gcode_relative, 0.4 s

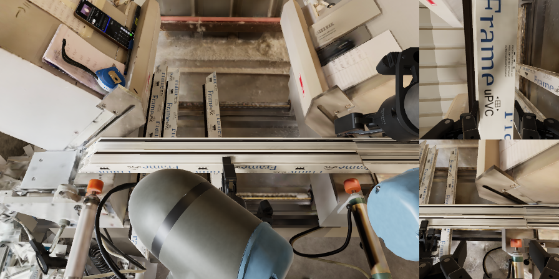R 377 -301 517, 47 2 -88, 3 -100 -1, 87. L 442 -52 285, 99 5 -10, -10 0 -100, 47. Camera 11 8 975, 60 -2 -80, -1 -100 2

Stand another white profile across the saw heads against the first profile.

T1 G91 G1 X0.0 Y0.0 Z0.0 A0.0 B0.0 C0.0 S87.6
T2 G91 G1 X1.6 Y-0.4 Z-0.8 A0.0 B0.0 C0.0 S8.2
